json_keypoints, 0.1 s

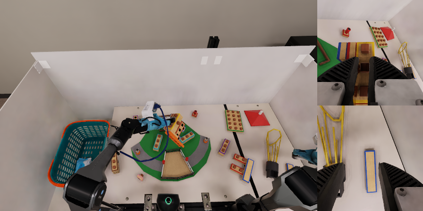R 189 -594 150, 30 -17 -94, -38 -92 5, 49. L 367 11 239, 46 -78 -43, -47 -62 63, 13. Camera -80 70 905, 63 0 -78, -2 -100 -1
{"right": {"points": [153.5, -573.3, 262.9, 202.3, -561.9, 148.6, 176.2, -625.6, 151.8]}, "left": {"points": [312.3, 103.8, 291.4, 359.3, 0.3, 249.4, 374.6, 20.8, 229.0]}}

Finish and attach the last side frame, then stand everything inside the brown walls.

{"right": {"points": [149.1, -585.8, 220.2, 193.5, -568.0, 104.7, 167.2, -632.6, 105.7]}, "left": {"points": [311.7, 103.1, 294.7, 362.0, 3.1, 250.3, 371.4, 15.4, 237.6]}}
